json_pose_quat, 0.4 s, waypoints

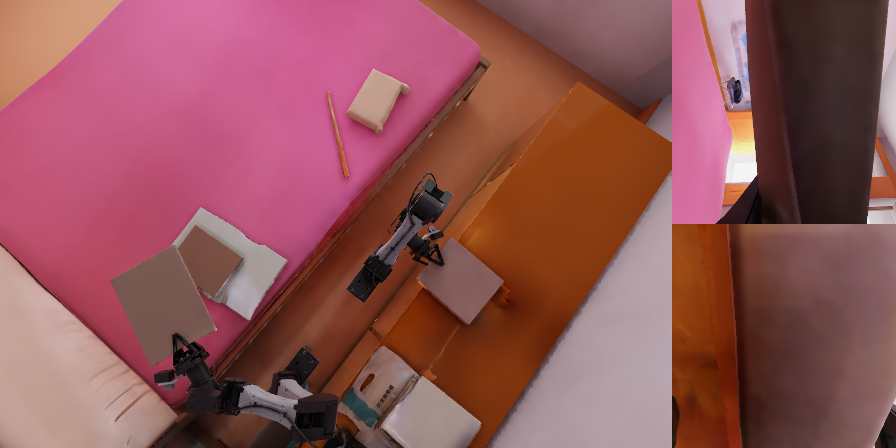R -163 -407 331, -99 12 -11, -12 -5 99, 97. L 326 274 653, 94 -32 4, -4 2 100, 21. Camera 56 -87 1728, 12 -15 -98, -79 -62 0
{"right": {"position": [-0.163, -0.407, 0.331], "rotation": [0.427, 0.513, -0.541, -0.512], "gripper": 0.097}, "left": {"position": [0.326, 0.274, 0.653], "rotation": [0.589, 0.562, 0.405, 0.417], "gripper": 0.021}}

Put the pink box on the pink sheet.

{"right": {"position": [-0.165, -0.415, 0.334], "rotation": [0.447, 0.501, -0.550, -0.497], "gripper": 0.098}, "left": {"rotation": [0.589, 0.562, 0.404, 0.417], "gripper": 0.000}}
